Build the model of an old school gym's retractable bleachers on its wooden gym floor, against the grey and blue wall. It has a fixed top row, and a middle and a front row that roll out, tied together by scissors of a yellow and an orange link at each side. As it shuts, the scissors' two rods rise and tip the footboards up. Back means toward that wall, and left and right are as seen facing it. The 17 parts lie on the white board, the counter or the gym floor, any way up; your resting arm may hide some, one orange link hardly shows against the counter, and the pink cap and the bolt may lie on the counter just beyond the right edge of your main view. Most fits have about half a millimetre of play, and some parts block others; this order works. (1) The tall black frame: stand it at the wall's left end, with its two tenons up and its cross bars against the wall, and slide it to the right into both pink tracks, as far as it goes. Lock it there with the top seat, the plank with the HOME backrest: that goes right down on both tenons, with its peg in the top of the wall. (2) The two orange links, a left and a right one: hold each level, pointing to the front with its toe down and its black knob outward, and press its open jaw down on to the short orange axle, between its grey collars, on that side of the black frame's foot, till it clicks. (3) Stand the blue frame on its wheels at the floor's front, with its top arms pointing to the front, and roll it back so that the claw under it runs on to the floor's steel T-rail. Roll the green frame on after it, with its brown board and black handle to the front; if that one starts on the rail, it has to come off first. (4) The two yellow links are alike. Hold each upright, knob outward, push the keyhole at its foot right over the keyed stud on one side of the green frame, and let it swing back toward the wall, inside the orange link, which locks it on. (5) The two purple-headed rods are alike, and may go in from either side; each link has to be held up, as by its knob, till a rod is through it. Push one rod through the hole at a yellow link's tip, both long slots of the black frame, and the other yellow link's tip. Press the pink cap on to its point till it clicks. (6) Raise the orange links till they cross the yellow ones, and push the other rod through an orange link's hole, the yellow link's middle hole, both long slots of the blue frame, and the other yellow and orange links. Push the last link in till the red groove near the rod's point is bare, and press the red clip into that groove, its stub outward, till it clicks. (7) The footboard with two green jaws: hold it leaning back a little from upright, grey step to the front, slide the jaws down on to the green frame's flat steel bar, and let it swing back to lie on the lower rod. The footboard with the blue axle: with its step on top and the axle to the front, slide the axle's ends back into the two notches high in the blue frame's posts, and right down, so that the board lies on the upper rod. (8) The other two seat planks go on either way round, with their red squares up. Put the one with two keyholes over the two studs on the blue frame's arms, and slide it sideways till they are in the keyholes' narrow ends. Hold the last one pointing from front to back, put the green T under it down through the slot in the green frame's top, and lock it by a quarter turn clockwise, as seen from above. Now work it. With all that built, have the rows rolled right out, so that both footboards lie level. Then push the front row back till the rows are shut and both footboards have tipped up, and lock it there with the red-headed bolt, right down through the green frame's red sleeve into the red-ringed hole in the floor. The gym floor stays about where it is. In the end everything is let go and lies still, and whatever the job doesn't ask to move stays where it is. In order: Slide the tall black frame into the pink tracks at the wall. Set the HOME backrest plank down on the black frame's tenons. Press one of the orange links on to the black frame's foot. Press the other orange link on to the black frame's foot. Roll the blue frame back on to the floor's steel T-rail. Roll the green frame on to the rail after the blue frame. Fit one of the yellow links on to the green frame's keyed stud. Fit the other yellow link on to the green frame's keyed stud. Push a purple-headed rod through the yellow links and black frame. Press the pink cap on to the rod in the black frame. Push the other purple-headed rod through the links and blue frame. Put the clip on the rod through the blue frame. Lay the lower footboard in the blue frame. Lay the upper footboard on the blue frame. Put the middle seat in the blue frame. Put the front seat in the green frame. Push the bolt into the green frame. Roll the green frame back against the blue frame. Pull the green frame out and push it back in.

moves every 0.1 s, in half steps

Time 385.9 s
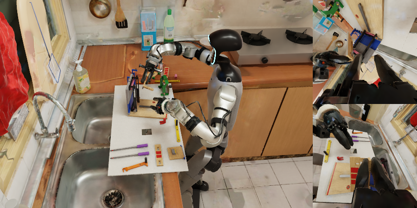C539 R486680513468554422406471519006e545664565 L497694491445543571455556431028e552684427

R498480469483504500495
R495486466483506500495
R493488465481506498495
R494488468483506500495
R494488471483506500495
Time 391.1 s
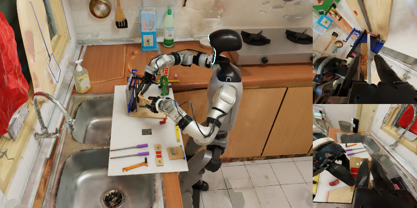C539 R481684497457535417410482539006e541673559 L491698498445542572454557432028e546688433

L496502502
hold
hold
L498500499502500501472
L498500499502500501472
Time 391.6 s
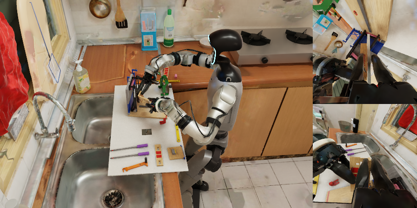C539 R481684497457535417409482539006e541673559 L491698498445542572454557432010e545688433

L500500500502500501486
L500498500502500501495
L502498501502500501495
L502498501502500501495
hold
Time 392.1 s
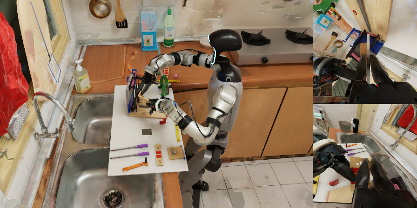C539 R482684497458535416409482539006e541673559 L491698498445542572454557432006e546688433

hold
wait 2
R500500500500500500523
R500500500500500500523
R500502500500500500517
hold
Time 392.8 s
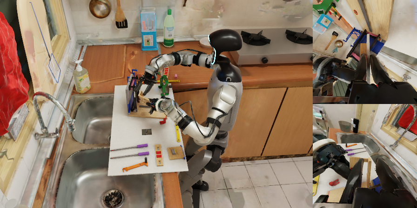C539 R482684497458535416409482539027e541672559 L491698498445541573454557432006e546689433

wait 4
R502498507
R505496514
R510494517
R510496517
R509496514
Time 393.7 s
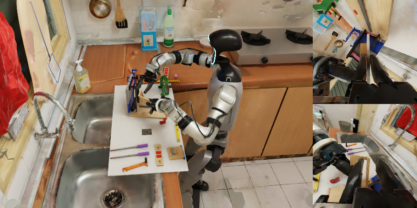C539 R482683500457535417410481539028e543672561 L491698498445541572454557432006e546689433

R509498512
R507498510
R507498510
R507498510
R507498510
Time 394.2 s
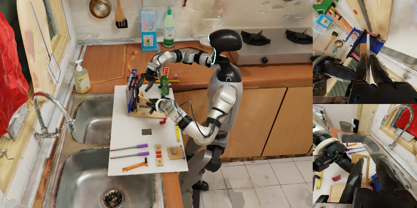C539 R484682502457535417410481539028e544672563 L491698498445541572454557432006e546689433

R506500509
R506500509
R504500508
R504498508
R504500508
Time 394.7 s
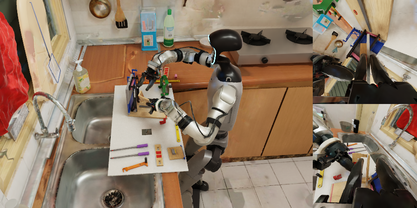C539 R485681503457535416410481538028e545671564 L491698498445541572454557432006e546689433

R504500508
R504500508
R504498508
R504500508
R504500508
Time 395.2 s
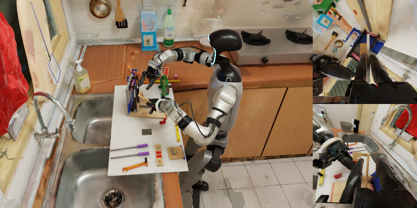C539 R485681504457535416410481538028e545671565 L491698498445541572454557432006e546689433

R504500508
R504500508
R502500507
R502500507
R501502506
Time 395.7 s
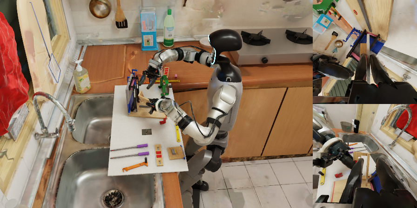C539 R486680505457535416410481538028e546671566 L491698498445541572454557432006e546689433

R502502504
hold
hold
hold
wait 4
R494492511496506499500
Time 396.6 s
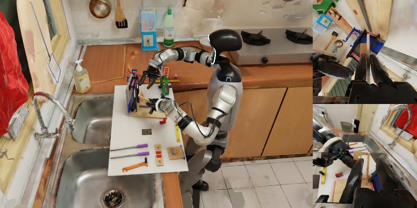C539 R486681506457535416410482539028e546671566 L491698498445541572454557432006e546689433

R491486518490512497500
R488480526486518495500
R492484517490514497500
R491486518491512496500
R490490523489512494500
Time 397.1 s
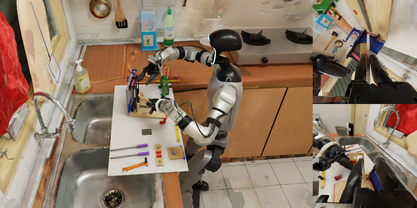C539 R484678510450530419414488549028e548671568 L491698498445541572454557432006e546689433

R488488529488516493500
R486488532488518493500
R490490520492510497500
R492494517492508497500 L500490507506500499495
R492494521494510495500 L499480514510500500495
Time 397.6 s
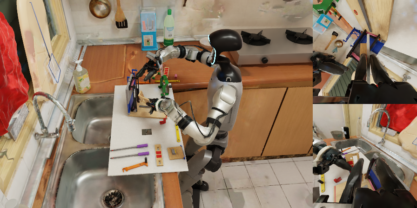C539 R483676515444526421418495557028e550672570 L491697498445541573454558433006e546689433

R490494527492512494500 L499472522514498501495
R487494528492512494500 L499468522516498502495
R487494528492512494500 L502466524516498502495
R488496526494512495500 L502470521514500501495
R488498529494512495500 L503470522516500499495
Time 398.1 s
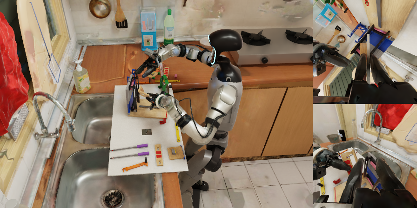C539 R481675520439525424422501563028e551671571 L491693502444534575455564438006e544690435

R487500530492514494500 L503472522517500498495
R487498535492514494500 L505470524517500498495
R487498535490514493500 L506470525517500498495
R485500536490514493500 L506470525520500497495
R491500526495510494500 L505478516514500498495
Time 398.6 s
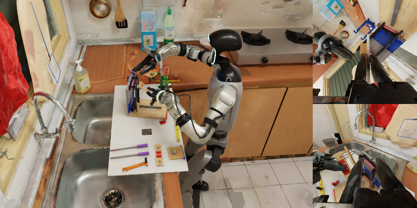C539 R479675526434523429428509569028e553672572 L492688507444526578458572445006e543692438

R491502526496510495500 L504480515511500498495
R490506530496512495500 L505480516512500497495
R489504534495514494500 L506478522515502496495
R487508538493514492500 L507478520516502495495
R488508536493514492500 L506478522516502495495
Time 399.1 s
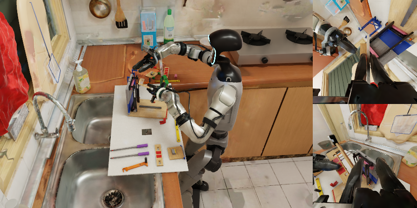C539 R477676532429524433435514574028e554672573 L492684510444521580460578452006e542694441

R490508530495512494500 L507482518514502495495
R493508530495512494500 L507484518512502497495
R493512532496512492500 L505486516511502496495
R494514535496512492500 L506484519514502495495
R493514537496512492500 L504484521513502492495
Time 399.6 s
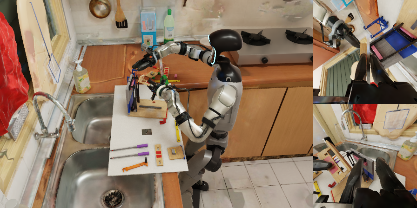C539 R476678539425525438442520579028e555672574 L492681512445515582463584460006e541695443

R492514534496512492500 L503486520513502492495
R493514532496512492500 L504486518513502492495
R495516534496512492500 L501490516513502492495
R495518534498514493500 L501490516513502492495
R497518535498514493500 L501490516512502494495
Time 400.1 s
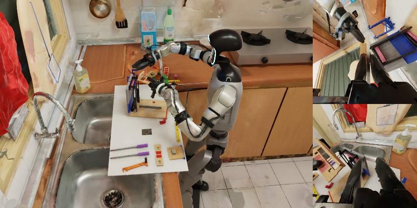C539 R475682546421528445451526583028e556673575 L492678515445510583469590469006e540697446

R498518533498512493500 L501488516513502492495
R498516533496512492500 L500488517513502492495
R497518535497512490500 L500488517513502492495
R498512523498510493500 L502492514508502496495
R499508514500506497500 L495490516513502490495
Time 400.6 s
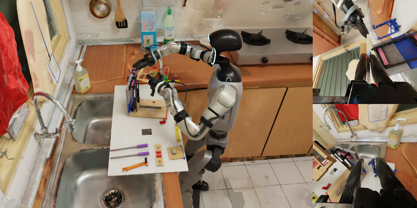C539 R475685552419532450459530586028e557673575 L491676517445506584473593476006e540698449

R498504506 L489486522520502483495
L489488522520502483495
L484490518520500483495
L481490516519498484495
L476488515520498483495
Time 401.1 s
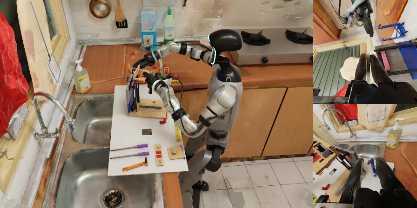C539 R475685552419532451460530586028e557673576 L487674521445501583487599490006e538699454

L484492511514500488495
L486492505509500492495
L488492503508500493495
L485492504509500494495
L488494503510500493495
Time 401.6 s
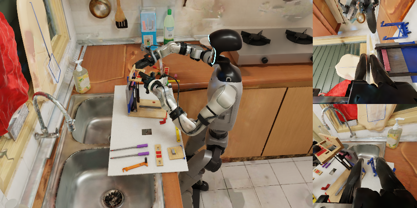C539 R475686553419532451460530587028e557673575 L482674520442500582495600496006e537698456

L489492504509500494495
L491490506508500496495
L491490506507500498495
L494490505507500498495
L495490506505500496495
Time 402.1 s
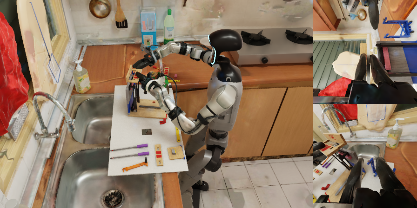C539 R475685552419532451460530586028e557673575 L479674519440499580499600501006e536698457

L500490507
L503496510
L506500509
L506502509
L507502510
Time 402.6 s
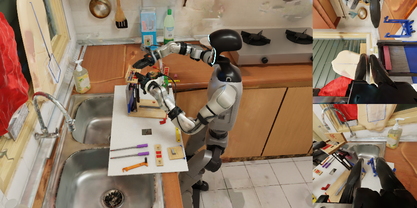C539 R475685552419532451460530586028e557673575 L478674519440499580501600502006e536698457

L507504510
L507504510
L507506510
L509504512
L509504512
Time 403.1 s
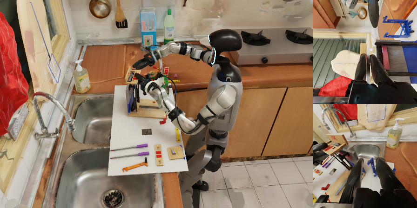C539 R475685552419532451460530586028e557673575 L478675519440499580501600502006e536698457

L509504512
L509504512
L509504512
L507504510
L507504510
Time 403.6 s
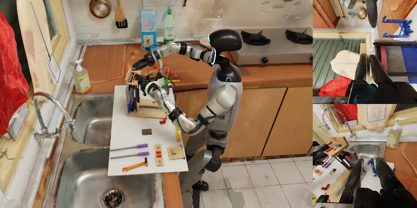C539 R475685552419532451460530586028e557673575 L478676519440499580501600502006e537699457

L507504510
L507502510
L509500512
L509498512
L509498512
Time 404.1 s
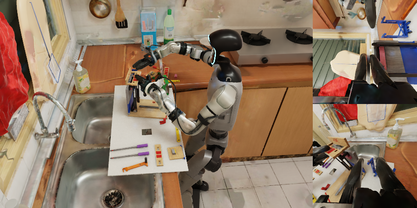C539 R475685552419532451460530586028e557673575 L478677519440499580501600502006e537699457

L508496509
L505496506
L503498502
hold
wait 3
L498504499502500501495
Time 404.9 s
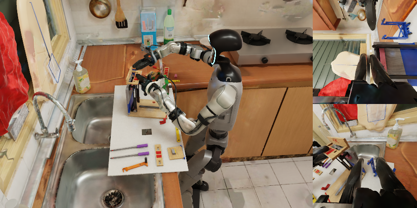C539 R475685552419532451460530586028e557673575 L479677520441498581500600502006e537699457

L498510496503498502495
L496512495
L497510498
L498504499
L498504499
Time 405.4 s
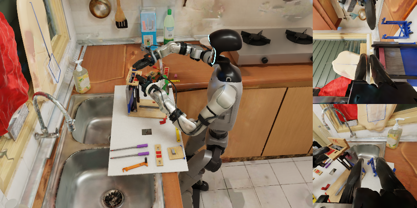C539 R475685552419532451460530586028e557673575 L479678520440496580498600504006e538700457

L498504499
L498504499
L498504499
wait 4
L498502499
L500504497
L500504497
L500502497
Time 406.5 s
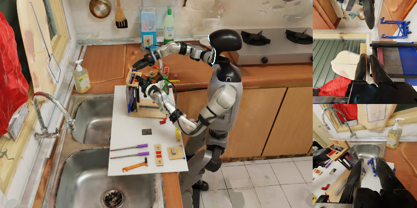C539 R475685552419532451460530586028e557673575 L479679519440497580499600504006e538700457

L498504499
L498508499
L498510499
L500512500
L500510500
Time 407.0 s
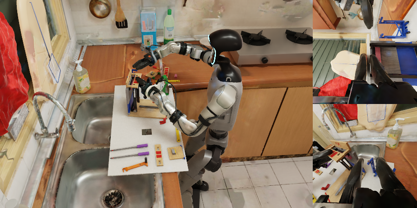C539 R475685552419532451460530586028e557673575 L479681519440497580499600504006e539701457

L500510500
L500510500
L500512500
L500508500
L500508500
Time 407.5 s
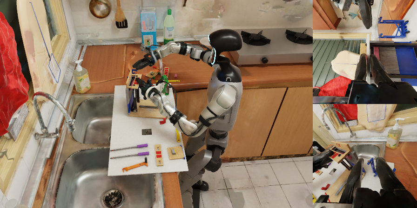C539 R475685552419532451460530586028e557673575 L479682519440495580498600504006e539701456

L500508500
L500508500
L500508500
L500508500
L500506500
L500506500
L500506500
L500504500
L500500500
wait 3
L502498501500500500523
L503498500500500500523
L501492498502500501516
L500482500504500505500
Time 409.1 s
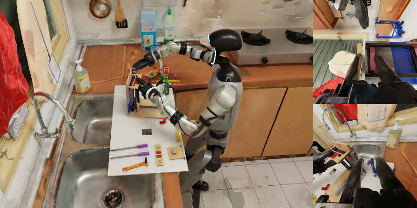C539 R475685552419532451460530586028e557673575 L479684519440499580501600502028e540702456

L500482500504500505500
L500482500504500505500
L500482500504500505500
L498484499
L498490499
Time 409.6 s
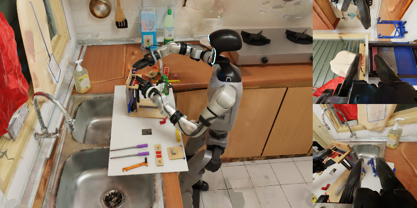C539 R475685552419532451460530586028e557673575 L479683519440497580499600503028e539701456

L500496500
hold
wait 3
L509502484
L519502472
L524502468
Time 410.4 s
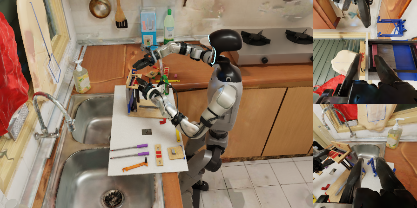C539 R475685552419532451460530586028e557673575 L480682516439496579498600503028e541702454

L519498482
L515498486
L514502485
L514504485
L512502487
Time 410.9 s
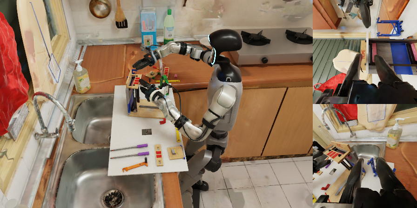C539 R475685552419532451460530586028e557673575 L483682513440496580498600504028e544703451

L512502487
L511504486
L512502487
L509502492
L504502495
